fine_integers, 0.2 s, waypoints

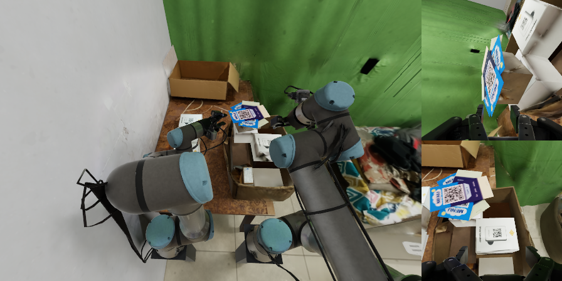R 373 -282 429, 47 1 -88, -2 -100 -2, 87. L 517 -30 329, 67 -69 -27, -26 13 -96, 45. Camera -126 3 962, 62 4 -78, 4 -100 -2
37297,-28156,42851,-30309,437,-7624,8723,51718,-2983,32854,-9299,20319,-15916,4451

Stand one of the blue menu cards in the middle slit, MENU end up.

37297,-28155,42851,-30309,437,-7625,8723,54735,-6731,31478,-7414,20892,-15953,4548
